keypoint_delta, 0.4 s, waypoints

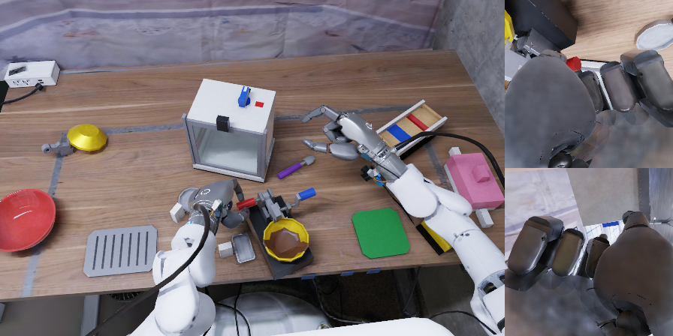R 124 694 540, -94 29 19, -1 53 -85, 35, tips -33 -135 249, -32 -182 250, -9 -135 152, 11 -139 143, 32 -146 135. L -18 785 399, 46 87 19, -40 1 92, 14, tips -19 155 237, -19 177 238, 0 141 147, 18 145 139, 35 150 128. Camera 885, 0 84 54, 100 0 0

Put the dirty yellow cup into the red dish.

R485463463500526487532554504 L500500500506500487495500512t500500500i500500500
